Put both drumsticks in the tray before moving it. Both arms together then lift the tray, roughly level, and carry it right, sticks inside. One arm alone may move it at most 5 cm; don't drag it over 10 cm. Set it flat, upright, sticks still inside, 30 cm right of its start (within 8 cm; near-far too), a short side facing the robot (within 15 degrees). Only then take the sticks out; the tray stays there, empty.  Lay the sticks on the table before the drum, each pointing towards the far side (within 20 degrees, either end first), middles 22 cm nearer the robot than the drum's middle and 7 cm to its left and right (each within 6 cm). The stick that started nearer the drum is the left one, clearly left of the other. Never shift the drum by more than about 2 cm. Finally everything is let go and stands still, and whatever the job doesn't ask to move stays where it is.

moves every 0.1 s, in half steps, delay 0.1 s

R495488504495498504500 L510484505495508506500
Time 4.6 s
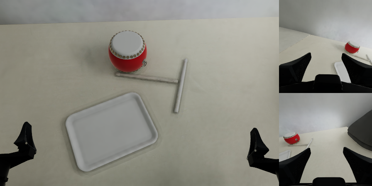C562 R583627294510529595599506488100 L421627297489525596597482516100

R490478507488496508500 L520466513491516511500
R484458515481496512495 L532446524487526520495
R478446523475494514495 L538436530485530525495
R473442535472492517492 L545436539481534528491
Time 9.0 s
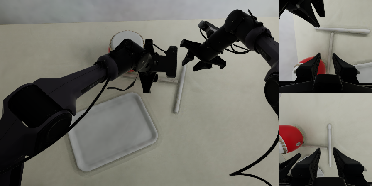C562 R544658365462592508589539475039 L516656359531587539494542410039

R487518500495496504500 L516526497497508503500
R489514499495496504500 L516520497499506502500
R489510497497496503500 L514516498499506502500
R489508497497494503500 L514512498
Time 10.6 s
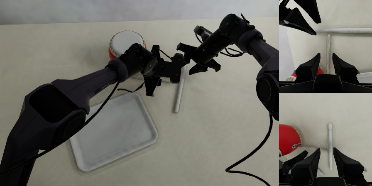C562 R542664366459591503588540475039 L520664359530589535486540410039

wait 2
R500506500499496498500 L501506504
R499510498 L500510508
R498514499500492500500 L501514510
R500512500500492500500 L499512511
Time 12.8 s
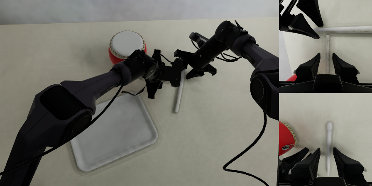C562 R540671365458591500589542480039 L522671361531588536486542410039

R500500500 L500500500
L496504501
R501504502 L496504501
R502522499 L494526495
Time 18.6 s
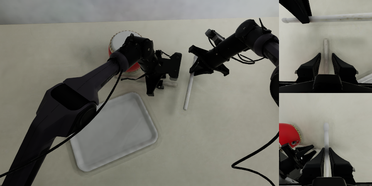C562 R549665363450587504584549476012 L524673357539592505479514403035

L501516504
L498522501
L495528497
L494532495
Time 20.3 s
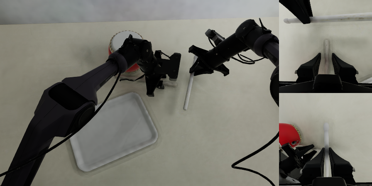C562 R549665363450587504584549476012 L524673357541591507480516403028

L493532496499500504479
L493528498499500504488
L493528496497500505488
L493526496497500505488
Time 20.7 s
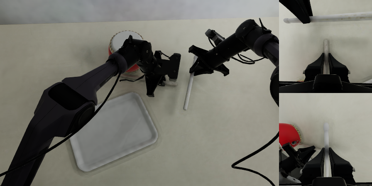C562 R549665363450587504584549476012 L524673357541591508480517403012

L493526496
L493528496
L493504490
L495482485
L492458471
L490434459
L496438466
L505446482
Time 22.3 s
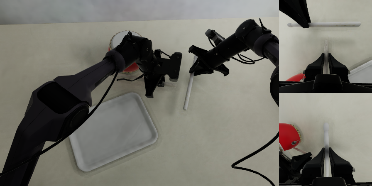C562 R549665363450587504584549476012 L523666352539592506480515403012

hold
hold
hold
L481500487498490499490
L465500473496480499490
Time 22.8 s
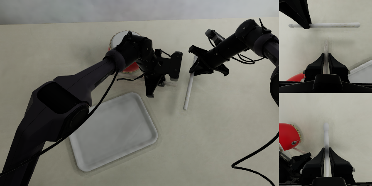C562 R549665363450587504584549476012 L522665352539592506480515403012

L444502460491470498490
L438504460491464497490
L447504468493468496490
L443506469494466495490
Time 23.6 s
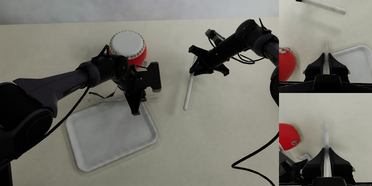C562 R549665363450587504584549476012 L505665337536593509510506401012

L445506470493468496490
L448510472493468498490
L447512470495468497490
L453522474495472497490
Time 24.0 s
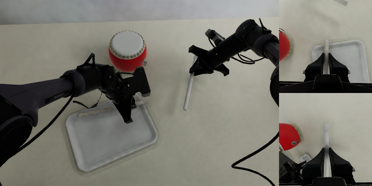C562 R549665363450587504584549476012 L496665331534593511526502403012

L464532484497478497490
R482500480497510497490 L480530495499486498490
R461498461491518492490 L488524501502492499490
R445500447488526487490 L493520506
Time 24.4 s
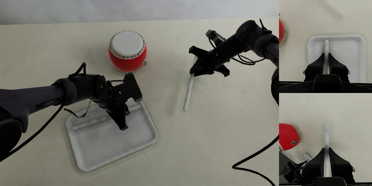C562 R548664362451587505583548473012 L491668327534593512536499407012

R432502441487526485490 L493522504
R437504441487526483490 L494524502
R441506442487528483490 L494522500498498501515
R443506442487528483490 L492520500498498501515
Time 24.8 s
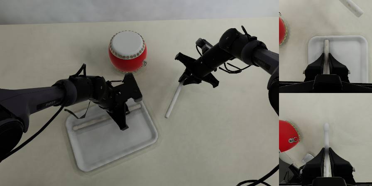C562 R537664352458591504581540458012 L491669328535593514537500407013

R446506443487528483490 L492516500498498501512
R443504442487528483490 L492514500499500502505
R443504442487528483490 L492512500
R445504441489528483490 L492512500
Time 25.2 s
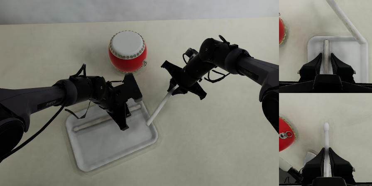C562 R527664342467594502577529443012 L492669328535593514537500407029

R445504441489528483490 L476498497496500501506
R443504440487528483490 L460484493494500502506
R445504441487526483490 L450476487492500502500
R445504441487528483490 L440478486485502500500
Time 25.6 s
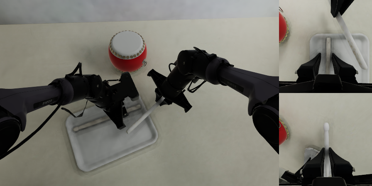C562 R517664332475597500569518430012 L488668328535593513538499407035

R443502440487528483490 L428486488479504500500
R443500442487526483490 L420492490475504499500
R443500440487526483490 L422494492472504498500
R444504437484528482490 L424494497472504498500
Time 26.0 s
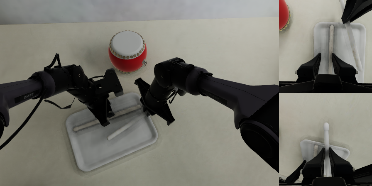C562 R507664323482598497559508419012 L476666327534594503538489408035

R446508439484528480490 L429498498472504498500
R446512439484526480490 L439508505468504497500
R446514437484526480490 L447516511464506498500
R466514454489520483490 L465514508473506500500
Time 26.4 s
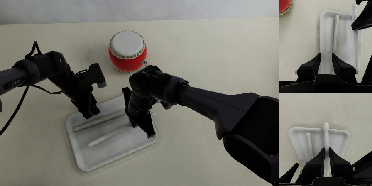C562 R497664313489599491546497411012 L466665329536593489537475411035

R478522467492514486490 L481510499483504499500
R487534477494510487490 L492506494492504500500
R495534489495506491490 L498504494
R500530494498504492490 L498504494
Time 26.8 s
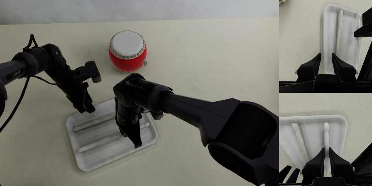C562 R492667307493599487538491408012 L462666330536591481537467413035

R501524498 L496504495
R500524500 L496504495
R500520500501500496516 L499502496
R500516500501498496516
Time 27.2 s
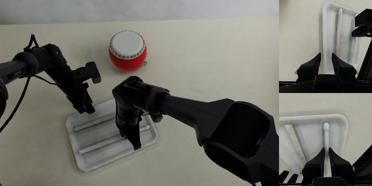C562 R492669307494599486537489408013 L462667330536591479536466413035

R502510499501498496516
R501506502501498498505
R504488493507498502508
R508470483511498509506
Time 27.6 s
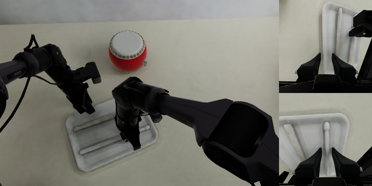C562 R492670307494599486537489408031 L462667330536591479535466413035

R512470471518498518500
R511478467524498524500
R506492477518498518500
R502500479517498516500
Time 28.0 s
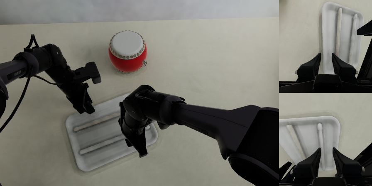C562 R494665302485599495537501407035 L462667330536591479535466413035

R503504480515498516500
R504506478515498516500
R500504485512498513500
R498504486509498510500
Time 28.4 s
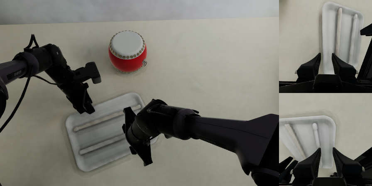C562 R496665299477597503537512408035 L462667330536591479535466413035

R500506485509498510500
R502508485509498510500
R502510485510498512500
R500508485509498510500
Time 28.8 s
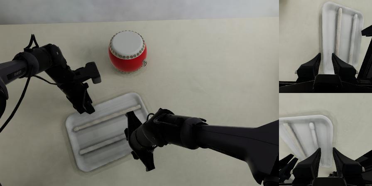C562 R496666297472596508536518409035 L462667330536591479535466413035

R499506490506496507500
R496502495
R497502497
hold
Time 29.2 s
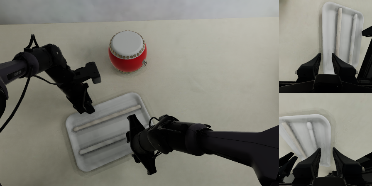C562 R497666296468594511536522409035 L462667330536591479535466413035

hold
hold
hold
hold
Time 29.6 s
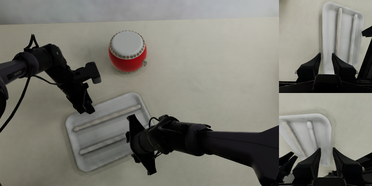C562 R496666296468594511536523410035 L462667330536591479535466413035

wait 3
R493514498500498500500 L494514493500496500500
R486528496500494500500 L486528487500492500500
R489538497499494498500 L488536489500492500500
R493540498 L494536500502494499500
R496526501 L500526506
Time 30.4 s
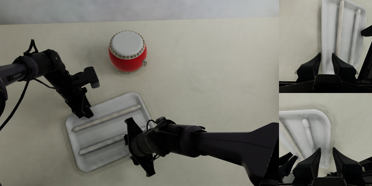C562 R495670295468594510539523411035 L461670327536591479537465414035

R496516501 L502518506
R498510501500500500465 L501510504502496499465
R500508500500500500465 L501508504502496499465
R503510497498500499477 L500510506504498501474
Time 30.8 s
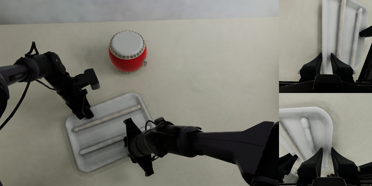C562 R494672296466594511540525412023 L460672326537590477538463415026

R505510494495502497478 L500510508506500500474
R505510494495504497479 L500510508506500500475
R505510496495504497479 L500510508506500500490
R505504496495504497490 L502504508506500500490
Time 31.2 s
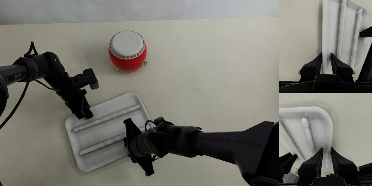C562 R494672296466593511541525412022 L460672326537590477538463415026

R505498496 L502500508506500500490
R505490496 L500490508506500500490
R503480497 L500480508
R503466497 L502468508
R501454498496504499490 L500456508506500500490
R499462498496506499490 L500462513509502502490
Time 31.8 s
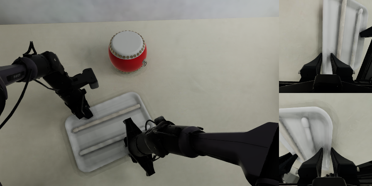C562 R495670295467594511542525413022 L460670326538590477539462416026

R498474499496506499490 L500472515509502502490
R498484501496506501490 L500482515509502502490
R498488501496506501490 L500486515509502502490
R498488501496506501490 L501486516511502501490
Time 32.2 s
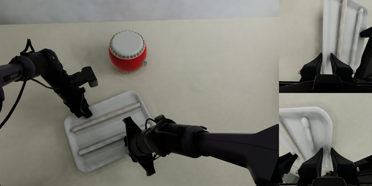C562 R495667295467594511542525413022 L460668326537590477539462416025

R498488499496506501490 L501486516511502501490
R498490499 L502488514508502500490
R498494501 L501492512506502500490
L501496512506502500490
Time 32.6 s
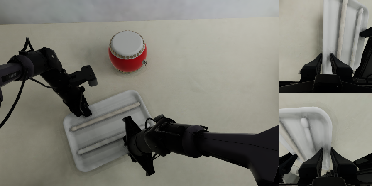C562 R494666295467594511541524412021 L460667326537590477539463416025

L500498508
R497498505502500501486 L501500504502500499479
R493496510507496504500 L500506494498500499485
R500500500500500500500 L500500500500500500485
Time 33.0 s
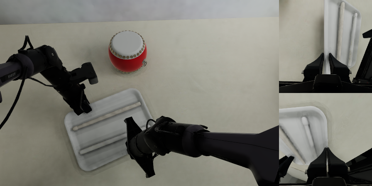C562 R495666293469595508538520410000 L460665328537591481538466414016

R500500500 L500500500500500500485
hold
R504502499
R505504496
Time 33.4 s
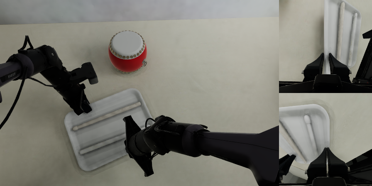C562 R494665294468594509538522410000 L460665328537591481538466414016

R505504496
R505504496
R505506496500498500536 L500510500
R505506496501496502536 L499520498
R503508497503496503526 L499530498
R503510495504496505506 L499538498
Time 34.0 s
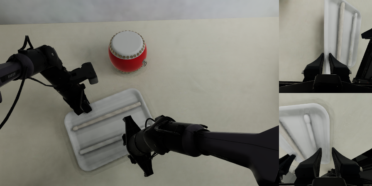C562 R494666294467594508538521410033 L461665328537591481538466414016

R498508499505496509500 L499544498
R496506499505494511500 L497544497
R496506501507494510500 L496538495
R496506501507496510500 L496534493
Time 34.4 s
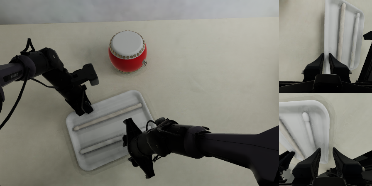C562 R494667293463593508539523411036 L461668329538591482538467413016

R497504503507496510500 L495528491497500503514
R497504503507496510500 L495524491497500503513
R499504502507498508500 L495514489492498502518
R501504504506498507500 L498498480485498500508
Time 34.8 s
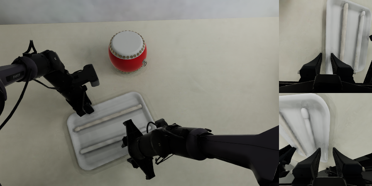C562 R493667292458590509540527412036 L461671331537592486538471412029

R502504506506500505500 L499492475483498499500
R504504505 L500490477482498497500
R506504505 L498490478478496496500
R506506505 L498488478474496495500
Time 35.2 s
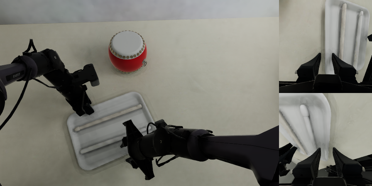C562 R492667292455589510539530413036 L461670330537591483536469412035

R505504503 L498492478476496497500
R502502501 L497498476480494497500
L498500478483494499500
L498502480485494500500
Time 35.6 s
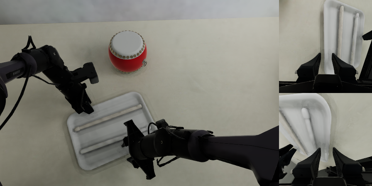C562 R493668293455589511539531413036 L461668330538590479535465413035

L498502480485494500500
L498502480485494500500
L499502482487496500500
L499502488491498498500
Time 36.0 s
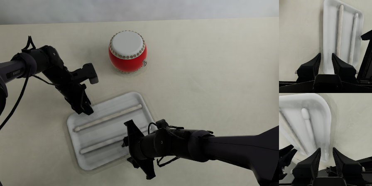C562 R493668293455589511539531413036 L461668329539589477537462415035

L500500494
hold
hold
hold
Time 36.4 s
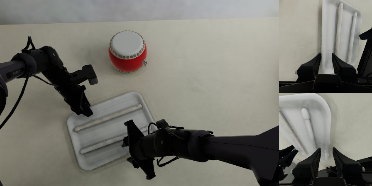C562 R493668293455589511539531413036 L460669328539588474537459416035

hold
R504504507 L504502505
R508506512 L505506509
R508506512 L505504509
R507512508 L504508507
R505520503 L504510505
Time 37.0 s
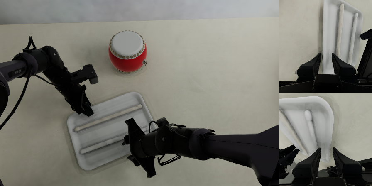C562 R493668294454588512539532414036 L461669328539588474537459417035

R504522501 L502514506
R504522501 L502514508
R505520503 L500514508
R505516503 L501508510
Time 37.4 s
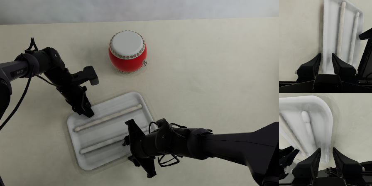C562 R493670294454588511539532414036 L461671328540588472538457418035

R505512503 L501506510506502500500
R505508503 L500504508506502500500
R505508503 L500502508506502500500
R505508503 L500502508
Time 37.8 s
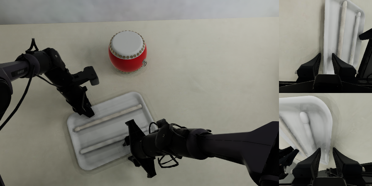C562 R493671294454588512539532414036 L461672328540588473538457418035

R505508503 L500502506
R502506501 L500502506
hold
hold
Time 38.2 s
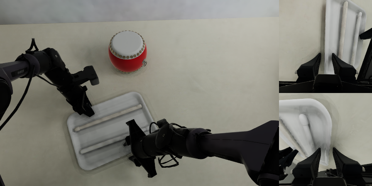C562 R494671295455589511539531413036 L461672329539588474537459417035

hold
hold
R500504500 L500502500
R500508500 L502504499
R500506500500500500465 L500504500500500500465
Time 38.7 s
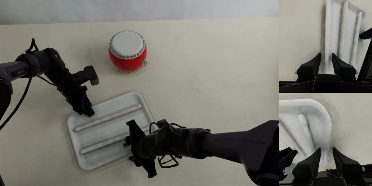C562 R494672295455589511539531413036 L461672329539588475537459417035

R500504500500500500465 L500504500500500500465
R503508495499498498479 L499504502501500502480
R503508495498500499480 L499506502501500502481
R502508493498500499480 L499506502501500502481
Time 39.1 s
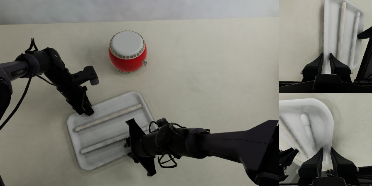C562 R494672296455588513539533414021 L461672328540588473537458417019

R502506493 L499506502502500501482
R502506493 L499506502
R502506491 L499506502
R502506491 L499504502
R502506493 L501504502
R502506491 L501504502
R502506491 L501504502
R502508491 L499504502
R502508491 L501504502
R502506491 L499504502
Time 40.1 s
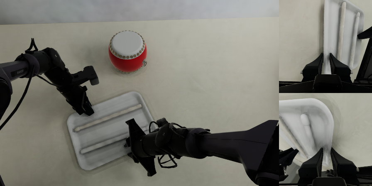C562 R494672296455588513539533414021 L461672328540588473537458417019

R502506493 L499504502
R502500493 L501500502
R501494496 L500494500
R501486496 L498484501
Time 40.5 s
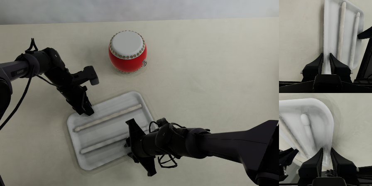C562 R494672296455588513540533414021 L461672328540588473537458417019

R501476496 L498476501
R499464496 L496464501
R494454495495504504490 L496452501
R493460496493504506490 L494456502
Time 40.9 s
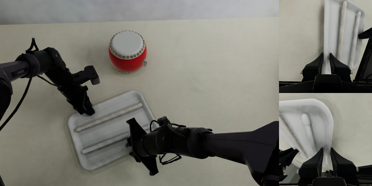C562 R495670296457589514542533415020 L462671328540588473538457418019

R491472497493504506490 L493466504
R490480495493504506490 L493474506
R488482495493504506490 L495478506
R490482495493504506490 L495478506
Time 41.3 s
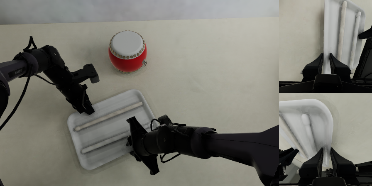C562 R495668296457589514542533415020 L462668328540588474539457418019

R490484495493504506490 L495480504
R492488494493504504490 L497486503
R494492495494502502490 L499492502
R497496497 L501496502
